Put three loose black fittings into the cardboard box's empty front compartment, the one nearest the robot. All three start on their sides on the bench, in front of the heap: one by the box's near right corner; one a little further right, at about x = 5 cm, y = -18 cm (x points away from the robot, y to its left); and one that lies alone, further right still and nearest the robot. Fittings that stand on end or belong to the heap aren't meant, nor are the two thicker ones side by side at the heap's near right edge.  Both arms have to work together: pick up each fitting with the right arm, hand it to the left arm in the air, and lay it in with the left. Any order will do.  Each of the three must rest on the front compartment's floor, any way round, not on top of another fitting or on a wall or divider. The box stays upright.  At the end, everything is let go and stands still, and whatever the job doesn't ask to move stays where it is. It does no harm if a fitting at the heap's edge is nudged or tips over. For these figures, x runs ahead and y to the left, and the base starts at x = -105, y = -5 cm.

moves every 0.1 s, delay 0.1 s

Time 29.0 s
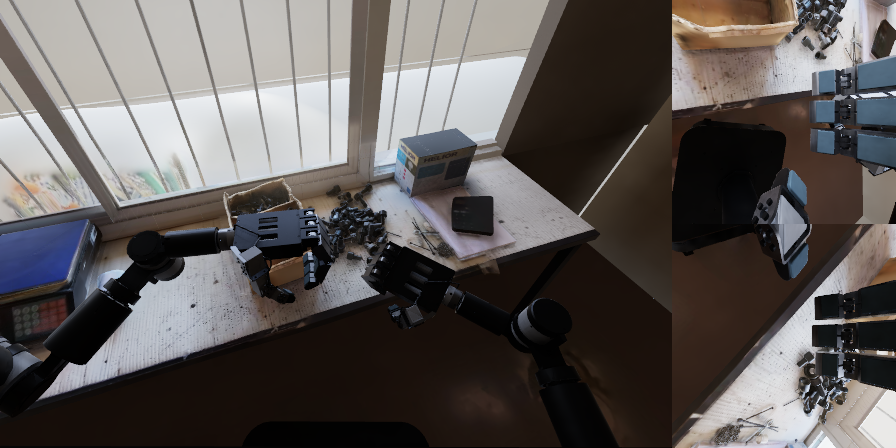C545 R534675357505596528534525409037e601647252 L484641341506598481570509571036e377636294 E500545

B516511492
B516511492
B516511492
B516511492
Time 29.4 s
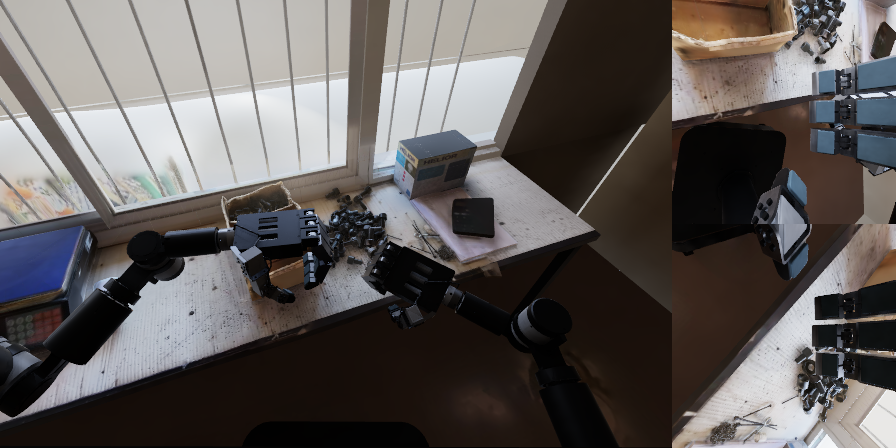C544 R532670361505596528535525409037e600642257 L481636345506598481569509572036e376631296 E500545

B516511492
B515511492
B515511492
B515511492
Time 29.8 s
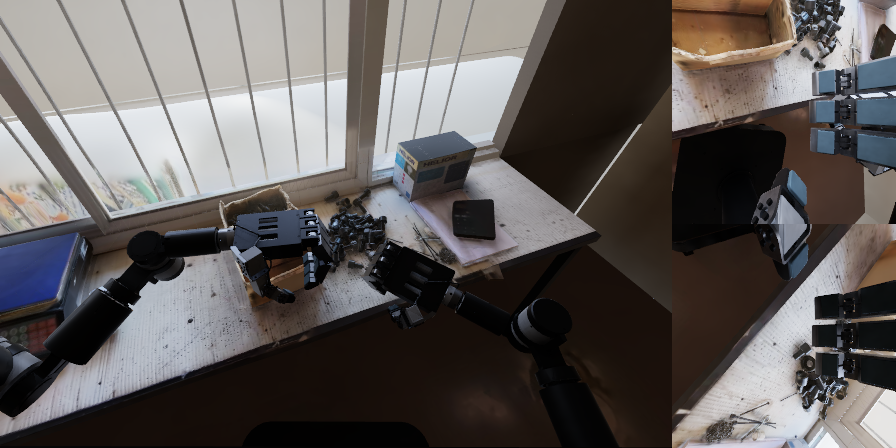C544 R531672360505596528534525409037e599644256 L481638344506598481570509571036e375633296 E500545

B516511492
B516512492
B516512492
B516512492
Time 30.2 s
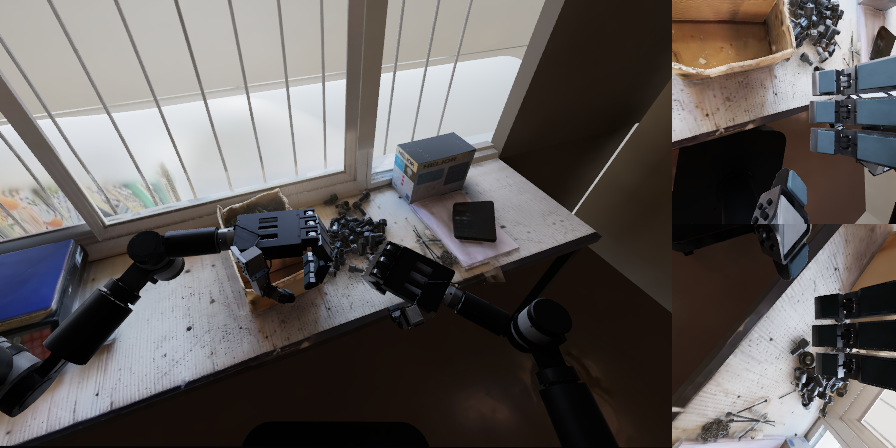C545 R532676356505596528534525409037e600648252 L482642340506598481570509571036e376637292 E500545

B516511492
B516511492
B516511492
B516511492
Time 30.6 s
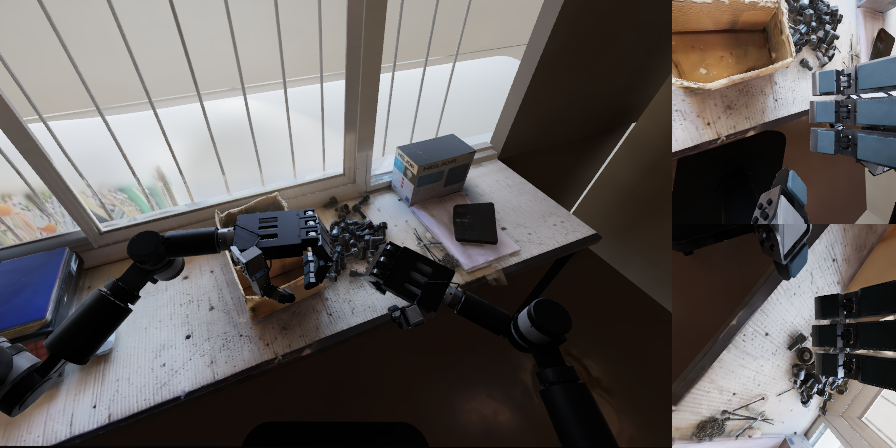C545 R532674360505596528534525409037e599646256 L481640345506598481570509571036e375635297 E500545

B516511492
B516511492
B515511492
B515511492
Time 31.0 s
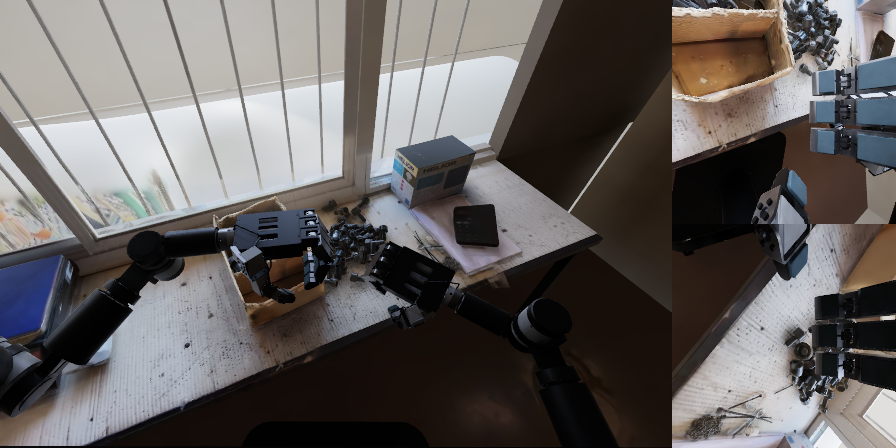C545 R529675359505596528534525409037e597648255 L479642343506598481570509571036e373637295 E500545

B515511492
B516511492
B516511492
B516511492
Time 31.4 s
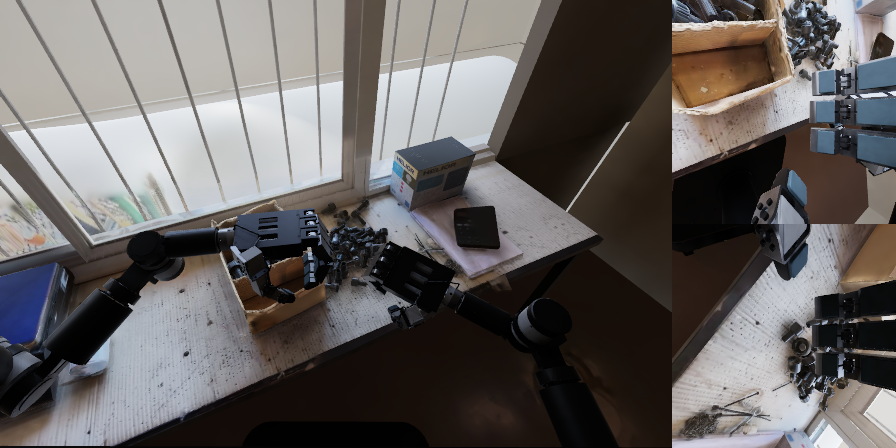C544 R534671358505596528535525410037e602643254 L483637341506598481569509572036e378632293 E500545

B516511492
B516511492
B516511492
B516511492
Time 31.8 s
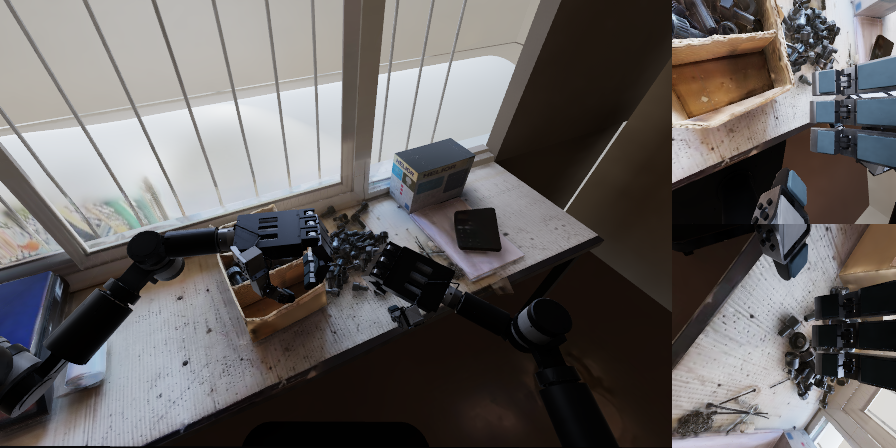C545 R532673360505596528534525409037e600645256 L482639344506598481570509571036e376634297 E500545

B515511492
B515511492
B515511492
B516511492
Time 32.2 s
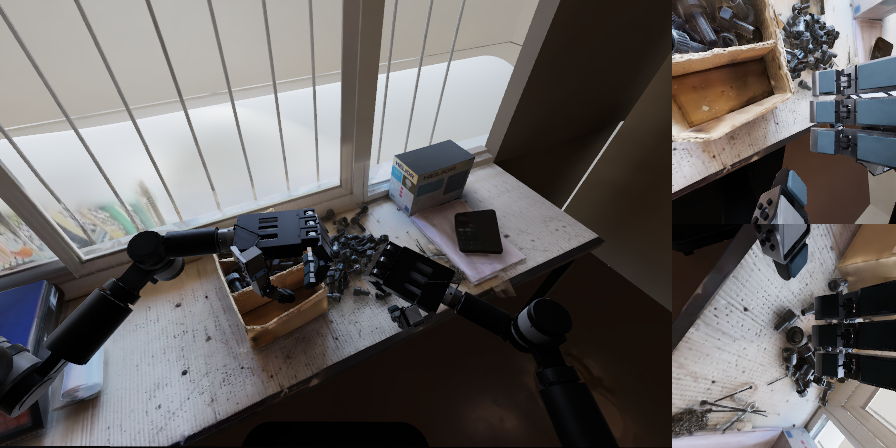C545 R532674359505596528534525409037e600646255 L481640343506598481570509571036e376635295 E500545

B516511492
B516512492
B516512492
B516511492
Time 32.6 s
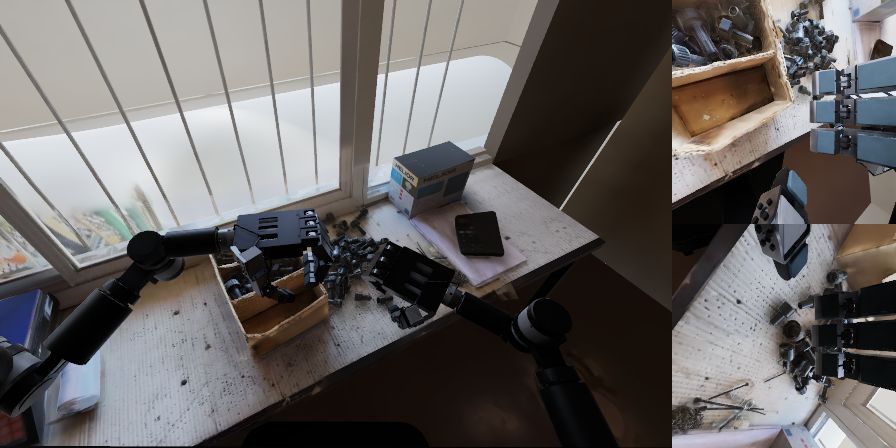C545 R535675358505596528535525409037e603647255 L485641342506598481569509571036e379636294 E500545

B516511492
B516511492
B515511492
B515511492
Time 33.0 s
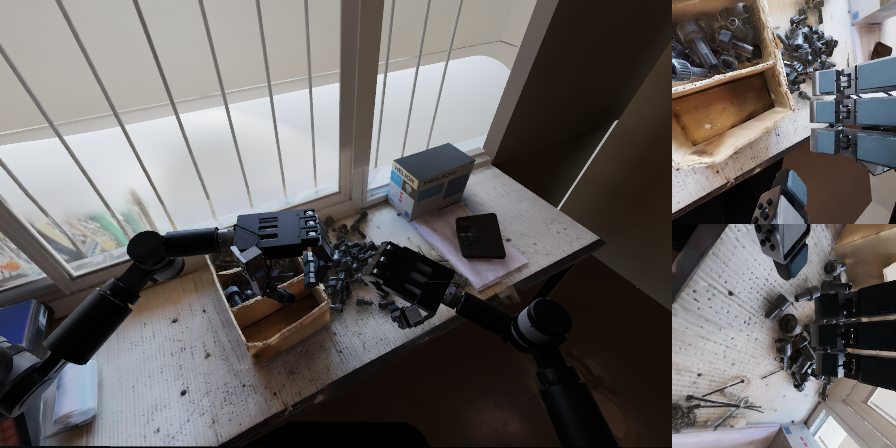C544 R533672360505596528534525409037e600644256 L482638344506598481570509571036e376633297 E500545

B511509494
B507506496
hold
hold
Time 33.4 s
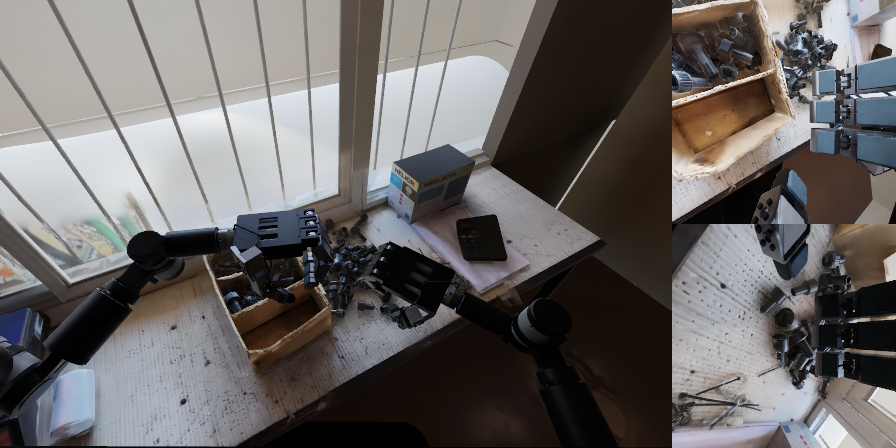C545 R533671359505596528534525409037e601643255 L483637343506598481570509571036e377632295 E500545

hold
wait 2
R494503501501505500500
R489506503503511500500
R492504500502507501500
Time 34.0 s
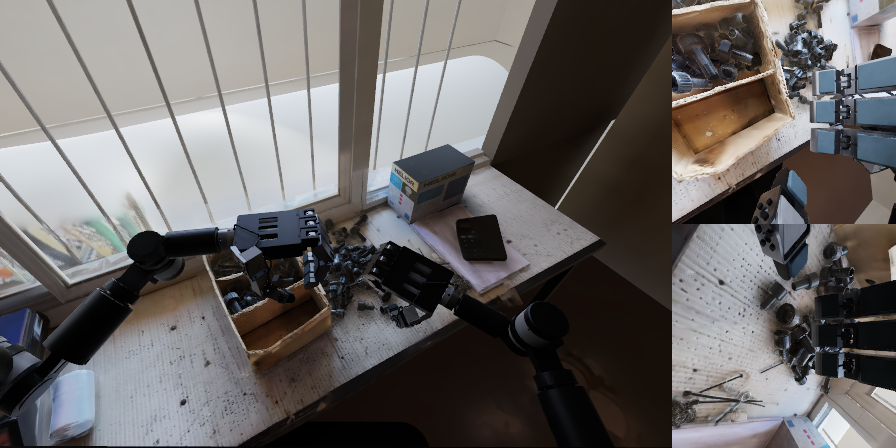C545 R532672360508595530529526408037e599643253 L483637343506598481570509571036e377632295 E500545

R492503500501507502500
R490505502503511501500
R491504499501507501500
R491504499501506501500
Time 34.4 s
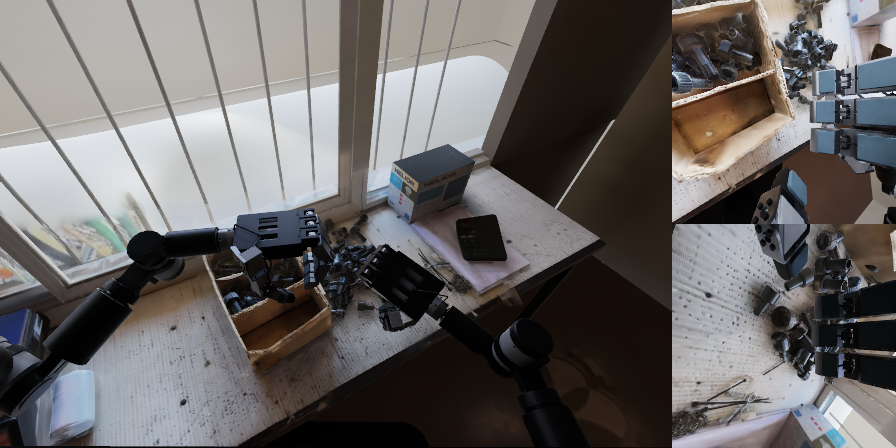C545 R528674360510594532517530406037e591641246 L483637343506598481570509571036e377632295 E500545

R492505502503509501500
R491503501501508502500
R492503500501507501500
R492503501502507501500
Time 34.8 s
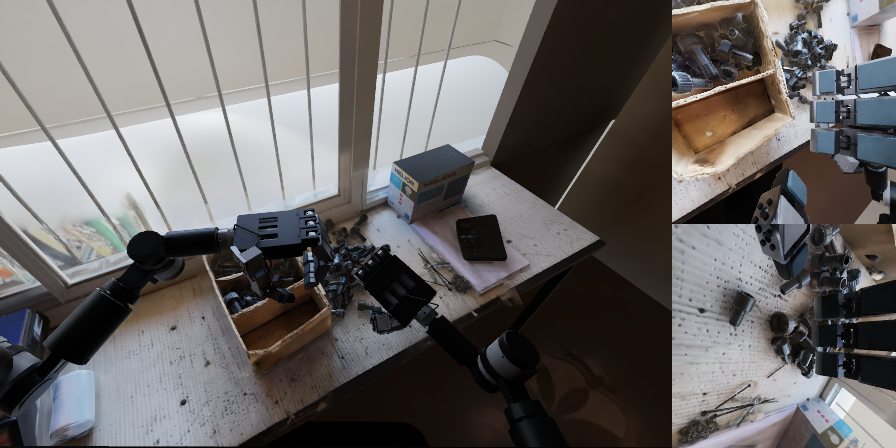C545 R526675361513593533507533406037e585639242 L483637343506598481570509571036e377632295 E500545

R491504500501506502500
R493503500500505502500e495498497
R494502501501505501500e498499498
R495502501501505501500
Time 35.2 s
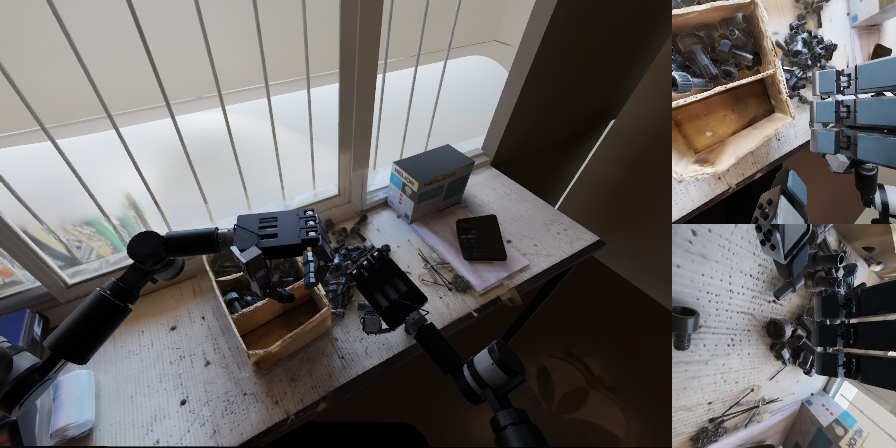C545 R523676361516592535497536407037e579636240 L483637343506598481570509571036e377632295 E500545

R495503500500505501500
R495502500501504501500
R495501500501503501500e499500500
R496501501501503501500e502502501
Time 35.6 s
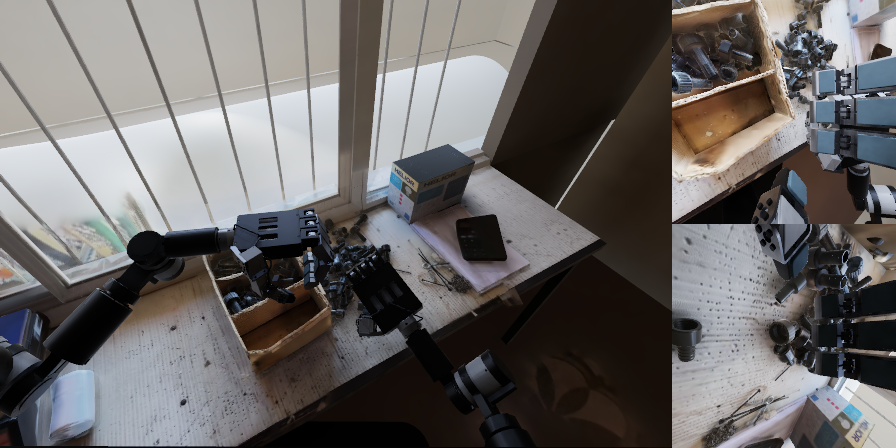C545 R521678361518592535491537407037e575634239 L483637343506598481570509571036e377632295 E500545

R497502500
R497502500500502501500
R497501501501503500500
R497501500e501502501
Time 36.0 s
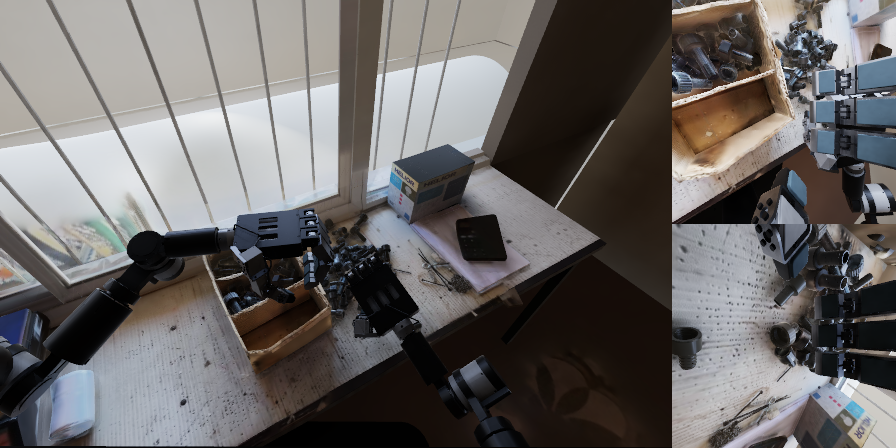C545 R521679361519592535488537408037e575634239 L483637343506598481570509571036e377632295 E500545

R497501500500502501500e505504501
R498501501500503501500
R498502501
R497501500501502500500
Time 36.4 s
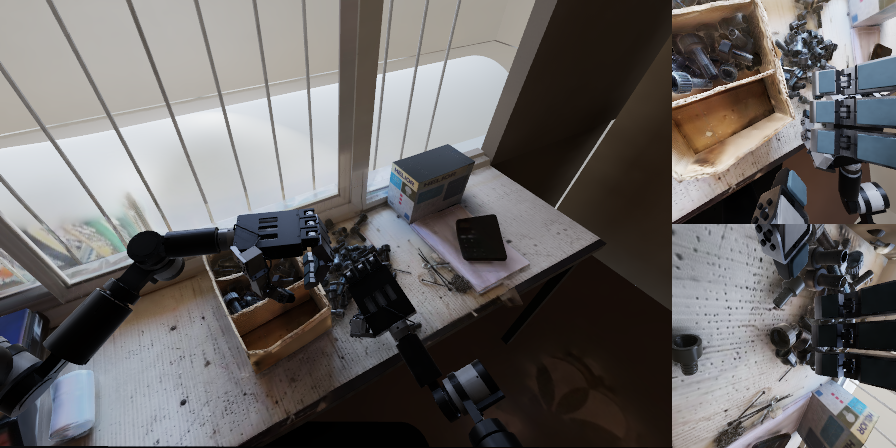C545 R520679362520592535484538409037e574634239 L483637343506598481570509571036e377632295 E500545

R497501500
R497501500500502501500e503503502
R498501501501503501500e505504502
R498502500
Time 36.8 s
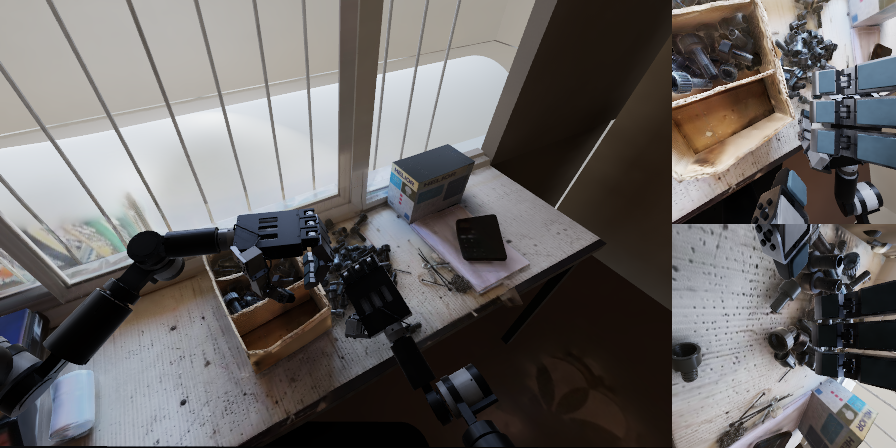C545 R518679362521591535481539410037e573634240 L483637343506598481570509571036e377632295 E500545

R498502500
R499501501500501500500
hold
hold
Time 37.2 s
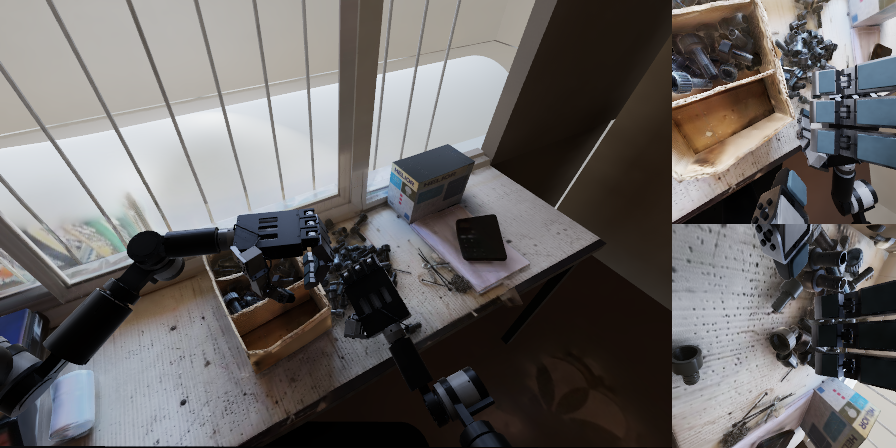C545 R518680362522591535479540411037e572634241 L483637343506598481570509571036e377632295 E500545

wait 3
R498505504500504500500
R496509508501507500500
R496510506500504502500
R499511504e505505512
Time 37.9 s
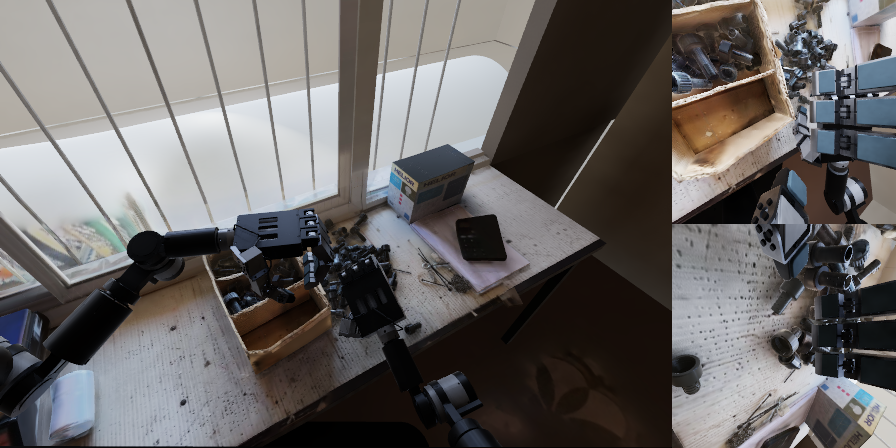C545 R517682364524591535475541412037e569632243 L483637343506598481570509571036e377632295 E500545

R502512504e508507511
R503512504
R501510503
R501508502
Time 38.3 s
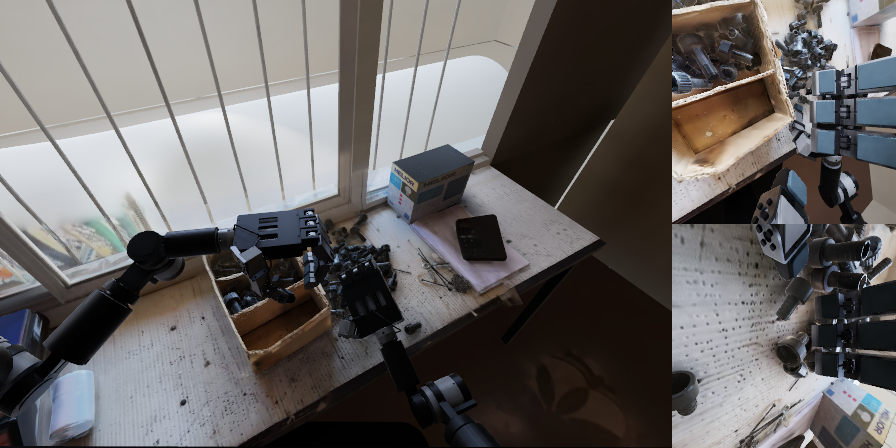C545 R517687365523591534473539412037e570634248 L483637343506598481570509571036e377632295 E500545

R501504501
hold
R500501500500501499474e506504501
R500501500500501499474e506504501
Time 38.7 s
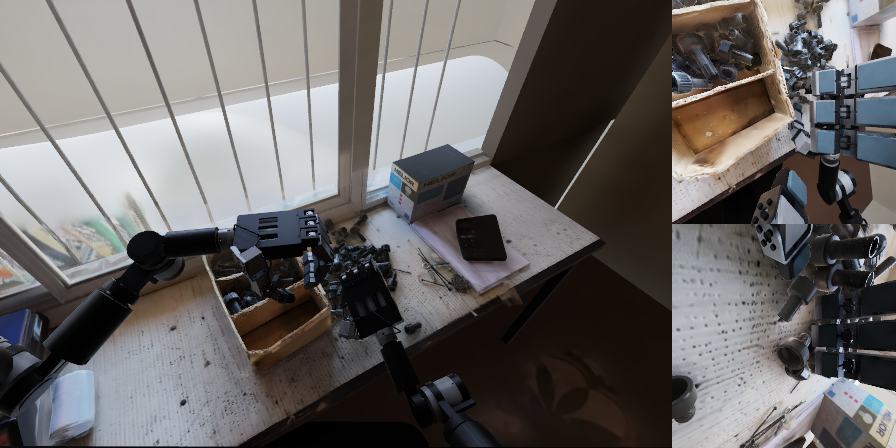C545 R517688365523591535473540412025e571634249 L483637343506598481570509571036e377632295 E500545

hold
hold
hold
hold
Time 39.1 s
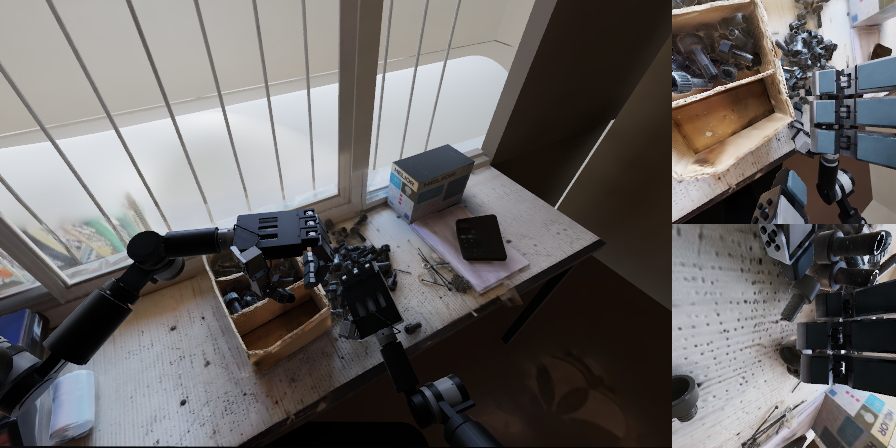C545 R517689365523591534473540412012e572635250 L483637343506598481570509571036e377632295 E500545

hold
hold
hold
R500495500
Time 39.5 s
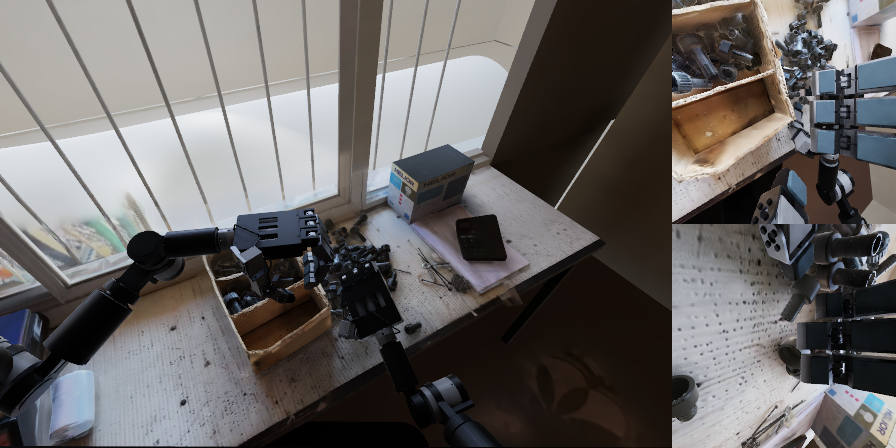C545 R517689365523591534473540412012e572635249 L483637343506598481570509571036e377632295 E500545

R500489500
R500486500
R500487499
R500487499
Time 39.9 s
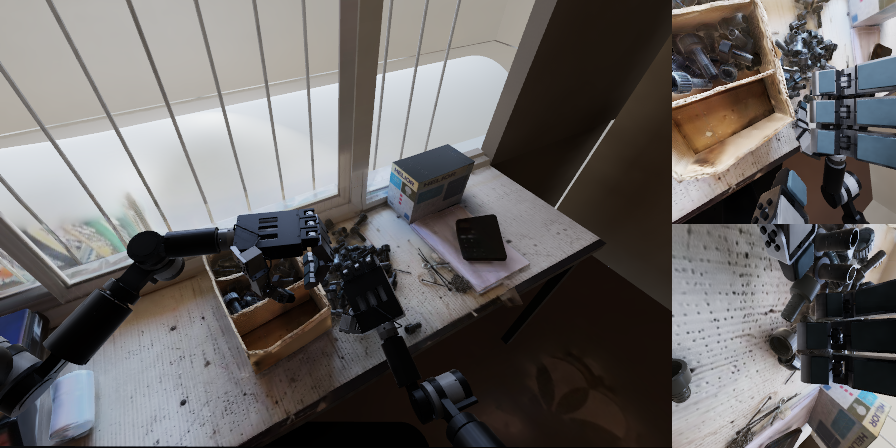C545 R518683367524591535473541413012e572635247 L483637343506598481570509571036e377632295 E500545

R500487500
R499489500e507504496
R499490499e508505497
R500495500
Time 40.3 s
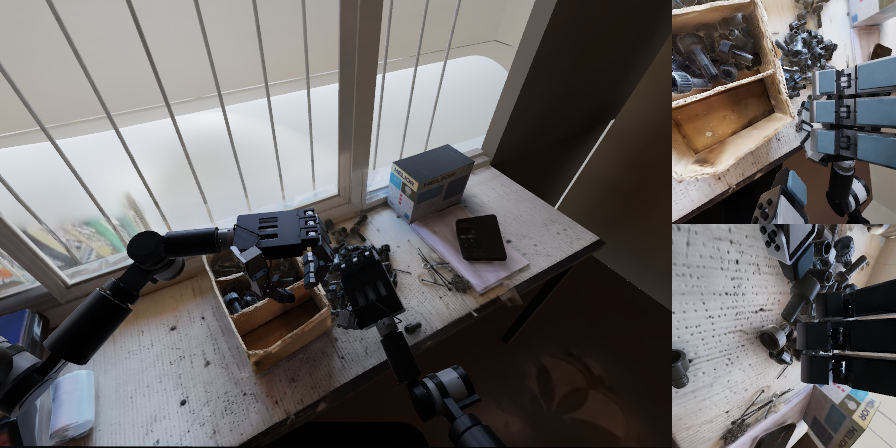C545 R517678366524591535473540413012e573635245 L483637343506598481570509571036e377632295 E500545

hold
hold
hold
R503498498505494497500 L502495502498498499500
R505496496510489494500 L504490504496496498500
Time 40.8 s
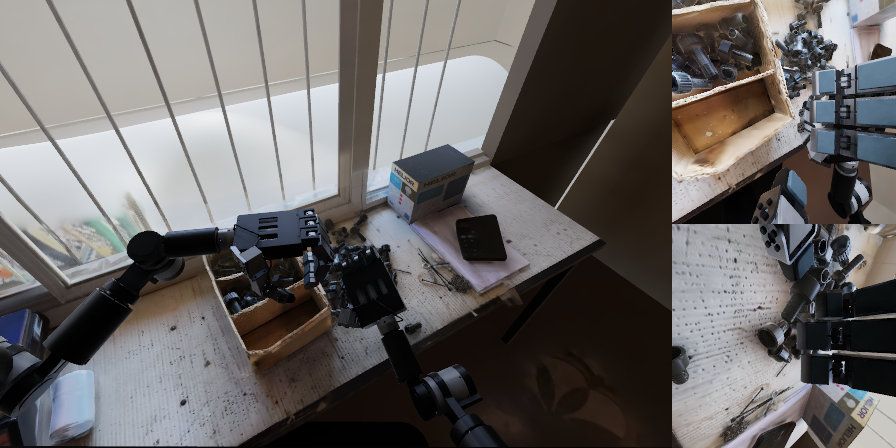C545 R517677366523591535473540413012e574635244 L483637343506598481570509571036e377632295 E500545

R505498498507493496500 L503494503498497499500
R504498498507493496500 L504495503498497499500
R505496497510489494500 L505491504497496497500
R507496497511488493500 L505489505497495497500
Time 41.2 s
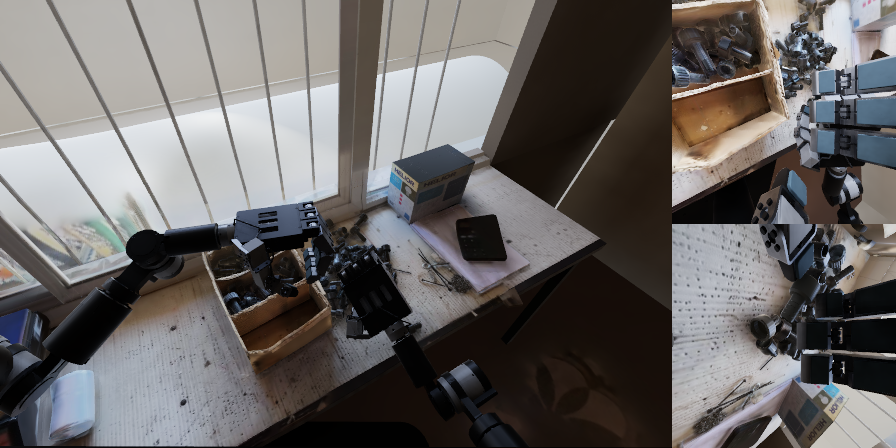C545 R518675365523583551490554416012e585640246 L484634345510597477566511575036e377632295 E500545

R507495497511488492500 L506488504496495497500
R504498498507493495500 L504494502498498499500
R504498498507493496500 L503495503498498499500
R504496496510489494500 L505491504497496498500
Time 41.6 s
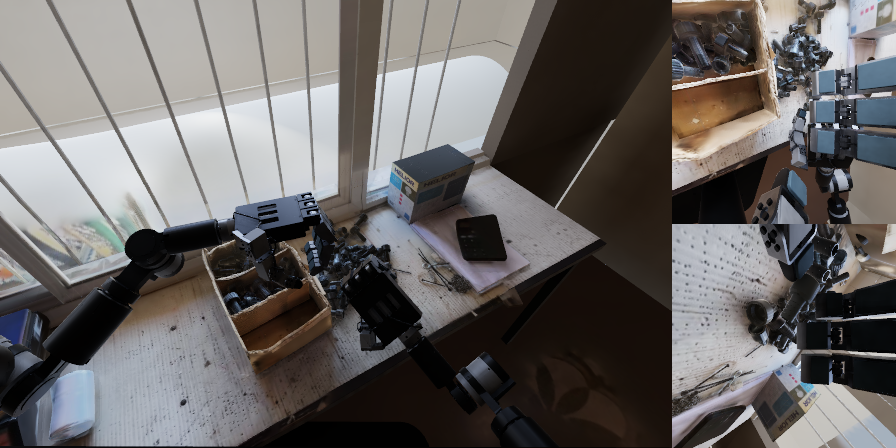C545 R521674363522573564507564424012e597643249 L486630346515595473562513578036e378632295 E500545

R505498499507493496500 L503494503499497498500
R504497499506493496500 L503494503499497498500
R504495496509489494500 L506491503496496498500
R507495497512488493500 L506492505496495497500
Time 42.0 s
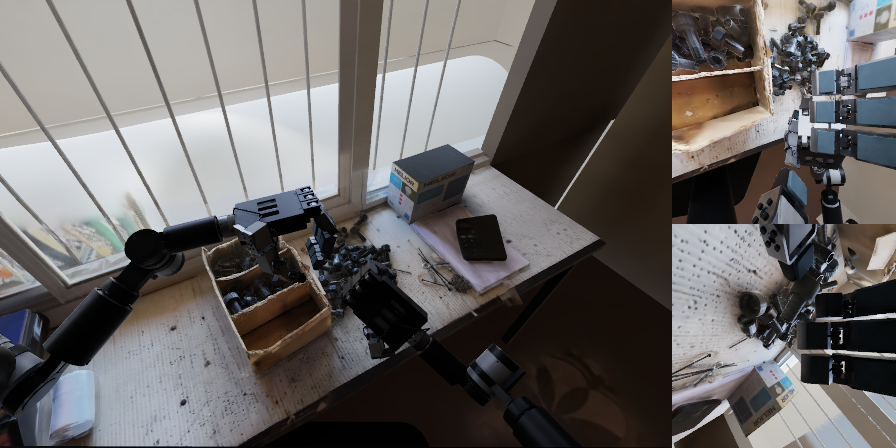C545 R522672361517564575522572434012e604644254 L488626347519593470558514580036e378633295 E500545

R507495497512488493500 L506494506496495497500
R506495497510489491500 L507496505495495497500
R506496497510490490500 L507496506496494497500
R506496497509491489500 L508497506496494497500
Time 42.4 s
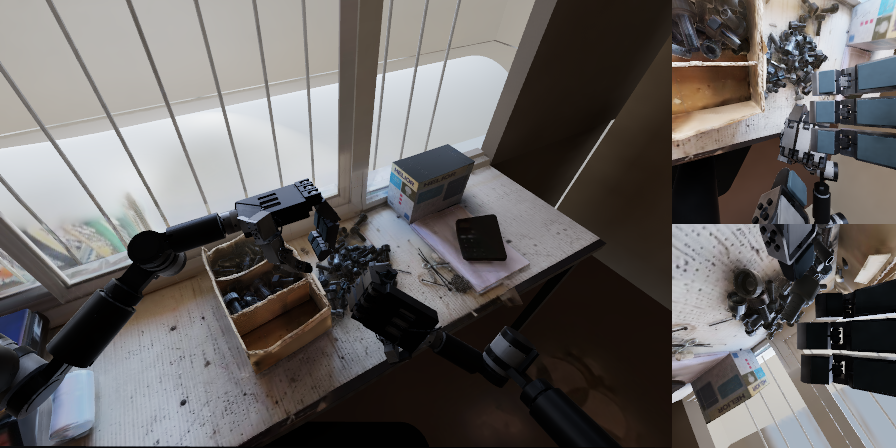C545 R524669360510549587541578452012e614644261 L491623350526590465552517584036e380633294 E500545

R505495496508492488500 L508499506495494496500
R506495497508494486500 L508500506495493496500
R506496497507495485500 L508500506495493497500
R506495497507497484500 L507502506495494497500
